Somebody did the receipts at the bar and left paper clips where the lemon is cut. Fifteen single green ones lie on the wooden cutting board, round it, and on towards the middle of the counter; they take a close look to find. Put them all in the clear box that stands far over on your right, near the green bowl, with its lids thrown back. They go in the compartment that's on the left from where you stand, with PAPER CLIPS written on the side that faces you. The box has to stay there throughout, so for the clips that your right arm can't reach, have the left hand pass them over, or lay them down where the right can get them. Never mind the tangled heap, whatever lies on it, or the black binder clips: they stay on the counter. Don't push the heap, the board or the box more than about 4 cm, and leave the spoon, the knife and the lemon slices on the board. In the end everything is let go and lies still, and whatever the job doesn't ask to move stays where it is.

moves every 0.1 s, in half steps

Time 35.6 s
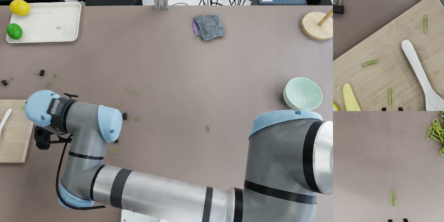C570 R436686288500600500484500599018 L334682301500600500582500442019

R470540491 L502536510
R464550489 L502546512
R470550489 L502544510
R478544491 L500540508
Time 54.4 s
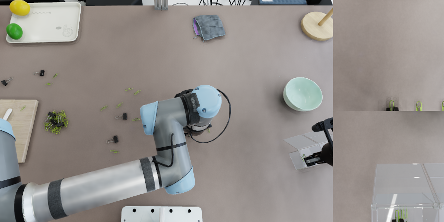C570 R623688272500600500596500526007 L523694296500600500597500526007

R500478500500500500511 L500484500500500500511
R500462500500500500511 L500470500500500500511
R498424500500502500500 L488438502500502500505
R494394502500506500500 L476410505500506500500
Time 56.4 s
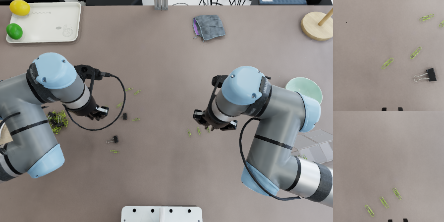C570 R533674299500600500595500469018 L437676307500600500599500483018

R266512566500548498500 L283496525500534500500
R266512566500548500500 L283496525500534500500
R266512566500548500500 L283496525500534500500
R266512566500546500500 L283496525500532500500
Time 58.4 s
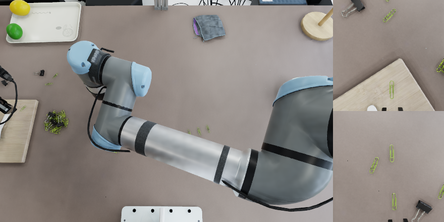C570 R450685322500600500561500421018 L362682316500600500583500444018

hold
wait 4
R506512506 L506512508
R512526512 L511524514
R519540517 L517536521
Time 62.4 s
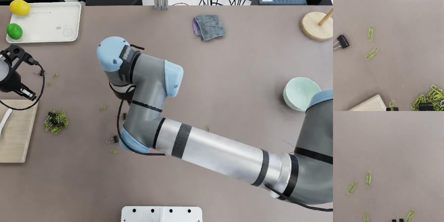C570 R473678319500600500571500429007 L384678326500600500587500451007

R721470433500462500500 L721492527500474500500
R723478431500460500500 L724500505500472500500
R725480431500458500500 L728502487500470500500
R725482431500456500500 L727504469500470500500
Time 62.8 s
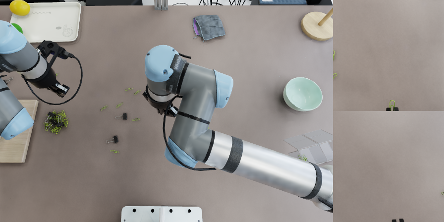C570 R496676312500600500580500440007 L407677328500600500591500460007

R725484431500454500500 L726504457500468500500
R725484431500452500500 L724504445500468500500
R725484431500450500500 L724504439500466500500
R725484431500450500500 L721504433500466500500
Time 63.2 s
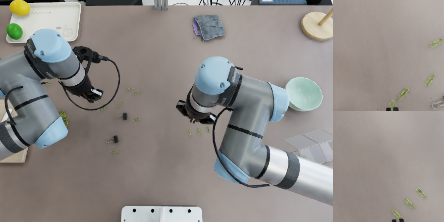C570 R527674303501600500591500459007 L438678322500600500596500474007

R723482431500450500500 L721504431500466500500
R723484429500450500500 L721504429500466500500
R721484429500450500500 L721504429500466500500
R721484429500452502500 L721504429500466500500
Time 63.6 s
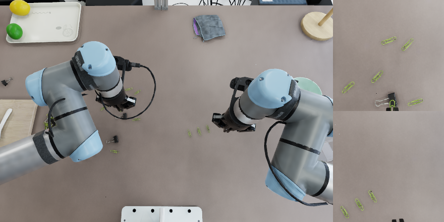C570 R554673294501600500598499478007 L464679314500600500599500488007

R721484431500452502500 L719504429500466500500
R721482431500454502500 L719504429500466500500
R721482431500454500500 L719504427498466500500
R721482431500456500500 L721504427498468500500
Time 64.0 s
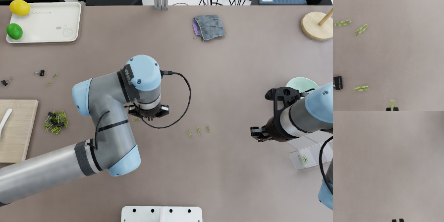C570 R581671286500600500600500498007 L490679306500600500600500502007

R721484431500458500500 L721502427500468500500
R719488431500462500500 L721504427500470500500
R717494431500464500500 L721506429500472500500
R690522440500466500500 L715520431500474500500
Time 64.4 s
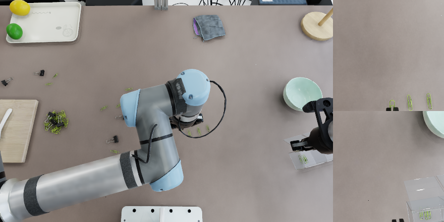C570 R607670278500600500599500514007 L517680298500600500599500514007

R662550447500470500500 L711534431500476500500
R615586463500476500500 L672558443500478500500
R575610475500484500500 L634578455500480500500
R543606486500490500500 L587578470500486500500
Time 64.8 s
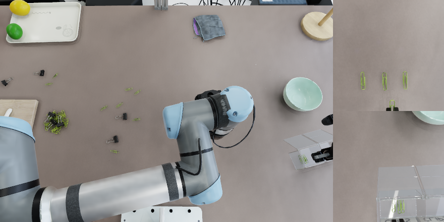C570 R623678273500600500597500524007 L538686291500600500597500523007

R524592491 L551570482500492500500
R510564496 L528550489
R504540498 L514530493
R500522500 L508516498
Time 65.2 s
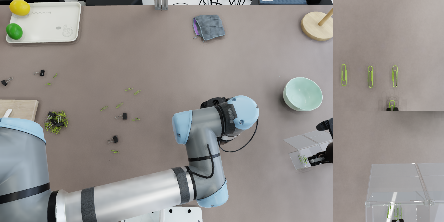C570 R625686272500600500597500526007 L543693289500600500597500526007

R500512500 L504508498
R498506500 L504502500
hold
hold
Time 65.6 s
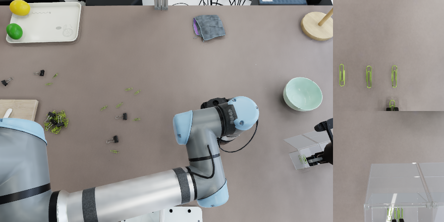C570 R625688272500600500597500526007 L543694289500600500597500526007

hold
hold
hold
hold
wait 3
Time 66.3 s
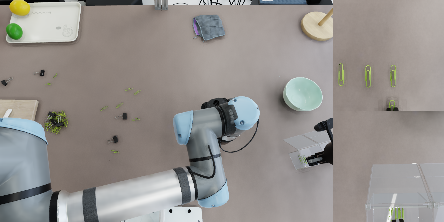C570 R625688273500600500597500526007 L543694289500600500597500526007

hold
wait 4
R500500500500500500511 L498500500500500500511
R500498500500500500511 L498498500500500500511
R500484500500500500511 L498486500500500500511
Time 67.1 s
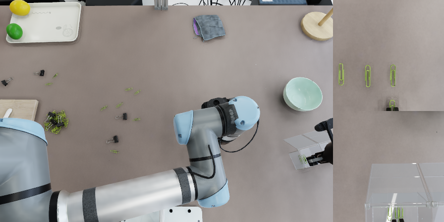C570 R625687272500600500597500526012 L544693289500600500597500526010

R500468500500500500511 L498476500500500500511
R498432502 L488446502500494500505
R494398502500504500500 L480418507500490500500
R460392512500510500500 L443406524500482500500
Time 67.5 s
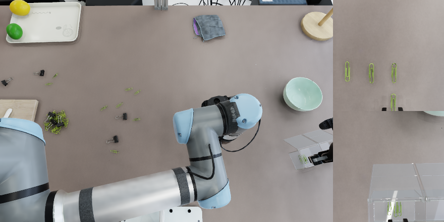C570 R625683273500600500597500526018 L543689289500600500596500527018

R425394521500514500500 L407404538500476500500
R375424533500520500500 L370426551500470500500
R336452545500524500500 L340446563500466500500
R308476552500528500500 L323466569500462500500
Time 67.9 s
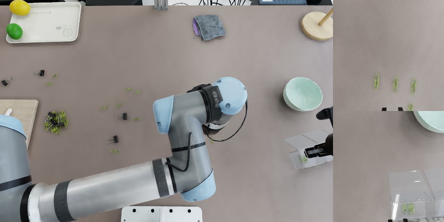C570 R615671276500600500598500520018 L532679293500600500593500536018

R292492554500532500500 L313480572500458500500
R282500557500534500500 L307490574500456500500
R278506557500536500500 L305494576500452500500
R278510557500538500500 L305496576500450500500
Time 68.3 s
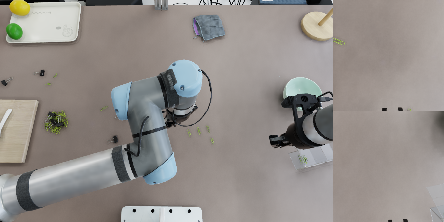C570 R587671283500600500600500505018 L507677303500600500584500554018

R276512557500540500500 L305498576500448500500
R276512557500542500500 L305498576500448500500
R276512557500542500500 L305498576500446500500
R276512557500544500500 L305498576500446500500
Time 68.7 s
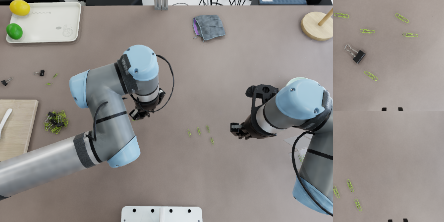C570 R560672290500600500599500488018 L483677312500600500571500571018

R276512557500544500500 L305498576500444500500
R276510559500546500500 L305498576500444500500
R276510559500546500500 L305498576500444500500
R276510559500546500500 L305496576500444500500
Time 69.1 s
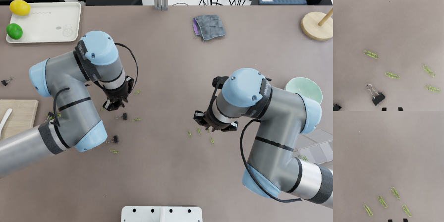C570 R534674298500600500595500469018 L460677321500600500552500585018

R276510557500546500500 L305496576500444500500
R276510557500546500500 L305496574500444500500
R276510557500544500500 L305498574500444500500
R274510557500544500500 L305498574500446500500
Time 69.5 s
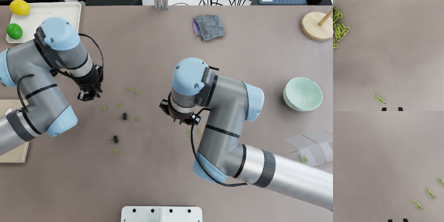C570 R508676305500600500588500452018 L437676330500600500531500595018

R274510557500542500500 L305498576500446500500
R274510557500540500500 L305500576500448500500
R274510557500540500500 L303500576500450500500
R278514555500538500500 L309506574500454500500
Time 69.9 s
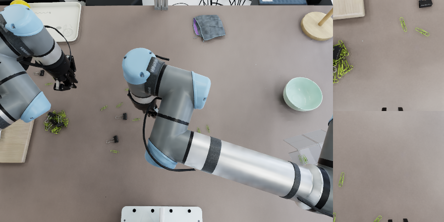C570 R481678313500600500578500437018 L414676339500600500510500599018

R282518553500536500500 L315510572500456500500
R308528546500534500500 L338522561500458500500
R332534541500532500500 L360530552500460500500
R377538529500528502500 L399534538500464500500
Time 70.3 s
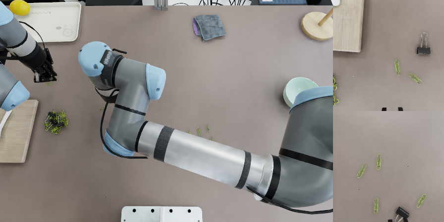C570 R457681319501600500568500427018 L394679347500600500493500600018

R415538517500526502500 L431536527500468500500
R448528508500518502500 L459528516500476500500
R470518503500512500500 L476518509500484500500
R484510499500506500500 L486510505500492500500
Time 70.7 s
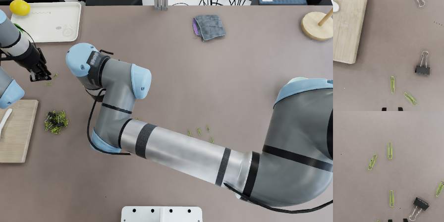C570 R450685321500600500561500421018 L388682349500600500482500598018

R490504498 L492506504
R492500496 L494502502
R494500496 L496502502
R494498496
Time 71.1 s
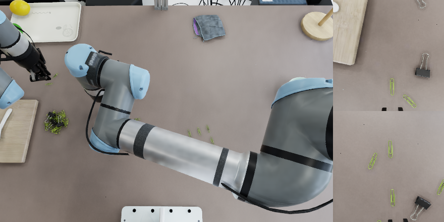C570 R449686321500600500561500421018 L387683349500600500481500598018

R496498498
hold
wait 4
R510514510 L492516498
R519526517 L484534497
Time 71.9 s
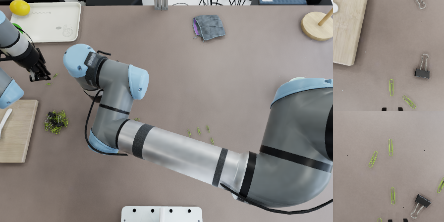C570 R449686321500600500561500421018 L387683349500600500481500598018

R527540527 L476552495
R533552535 L470566491500498500500
R531550533 L476566491
R527548525 L480560491
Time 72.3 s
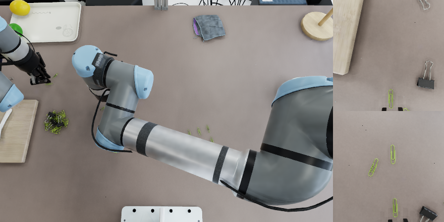C570 R451690323500600500561500421018 L384688349500600500481500598018

R519536517 L488548492
R510524512 L492536494
R504514508 L496526496
R502508506 L500518498
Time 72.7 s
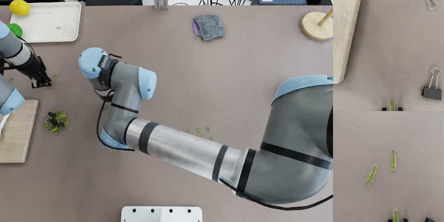C570 R453694325500600500561500421018 L382694348500600500480500598018

R502504506 L502510498
R502502504 L502506498
R502500504 L502504498
R502500504 L502504498
L502504498
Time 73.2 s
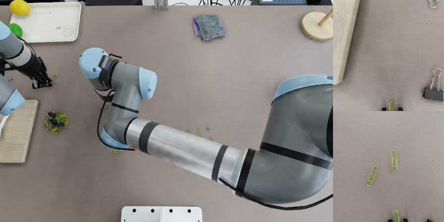C570 R453695325500600500561500421018 L382695348500600500480500598018

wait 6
R500502498
hold
hold
R500504498
R500504498
R500504498
R498504498
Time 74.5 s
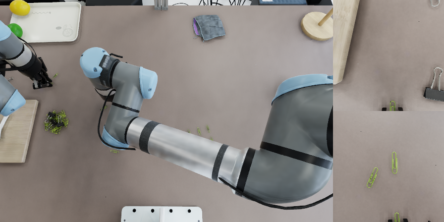C570 R454695325500600500561500421018 L383695348500600500480500598018

hold
R498504498
R500504498
R500504498
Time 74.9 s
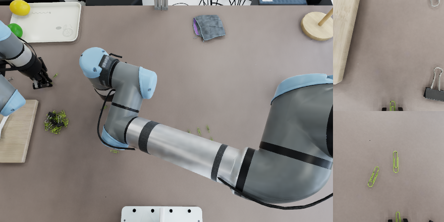C570 R453695326500600500561500421018 L383695348500600500480500598018

R502506498
R500500500
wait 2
R500490500
R502490500
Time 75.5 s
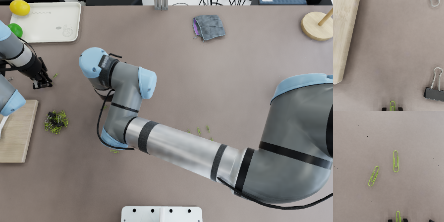C570 R453695325500600500561500421018 L383695348500600500480500598018

R502488500
R500486500
R502490502
R502492502
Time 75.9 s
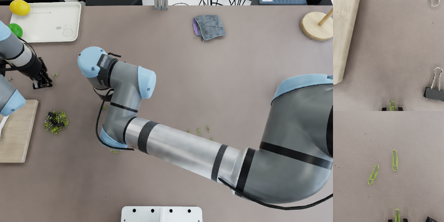C570 R453694325500600500561500421018 L383695348500600500480500598018

R502494504
R502496504
R502496504
R502498504
R502498504
R502498504
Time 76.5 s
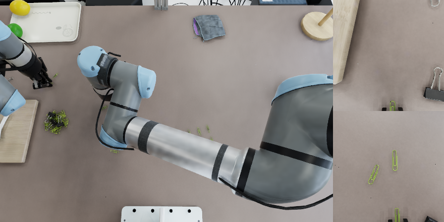C570 R453693325500600500561500421018 L383695348500600500480500598018

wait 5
R500506498
R502512498
R502514498
R502514496
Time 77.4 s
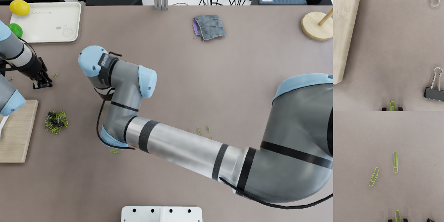C570 R453694326500600500561500421018 L383695348500600500480500598018

R500512496
R498508496
R498506494
R496504496
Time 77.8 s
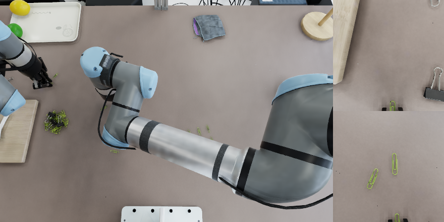C570 R454695326500600500561500421018 L383695348500600500480500598018

R496502496
R496500496
R496500496
hold
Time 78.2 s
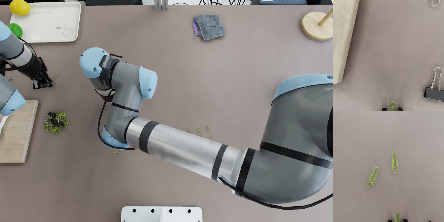C570 R453695325500600500561500421018 L383695348500600500480500598018

hold
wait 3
R502500500500500500489 L500500500500500500489
R502500500500500500489 L500500500500500500489
R502500500500500500489 L500500500500500500489
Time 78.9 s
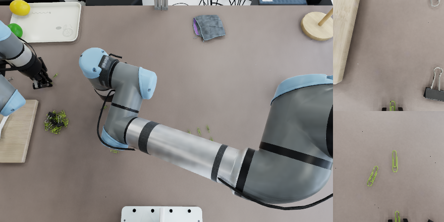C570 R453695325500600500561500421014 L383695348500600500480500598015

hold
R502484500 L498484500500500500495
R502466502 L498466498
R518430495500494500500 L506434496500506500500
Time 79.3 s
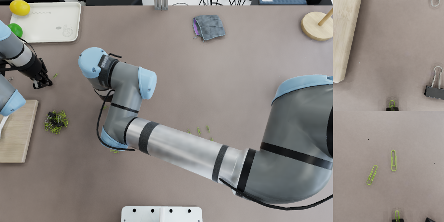C570 R453694324500600500561500421007 L383694348500600500481500598007

R536400493500490500500 L514402493500510500500
R587394480500482500500 L551394480500518500500
R631396467500478500500 L585392465500526500500
R672420453500472500500 L624416449500532500500
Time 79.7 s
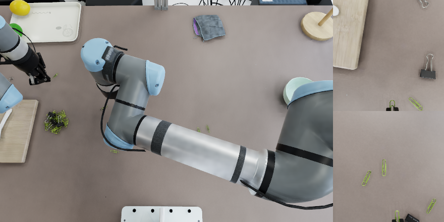C570 R461682322500600500566500425007 L388682346500600500487500599007

R700440444500468500500 L654438436500538500500
R716458439500464500500 L673464427500542500500
R724470435500462500500 L685480424500546500500
R726476435500460500500 L691490422500548500500
